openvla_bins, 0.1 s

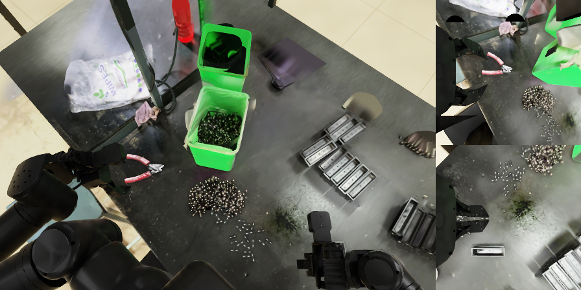R 260 351 873, -1 37 93, 100 -1 1, 8. L -293 97 927, 23 18 96, 29 93 -25, 74. Camera 991, 0 -36 -93

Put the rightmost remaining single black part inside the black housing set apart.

149 129 126 128 128 126 0 128 128 128 128 128 128 177
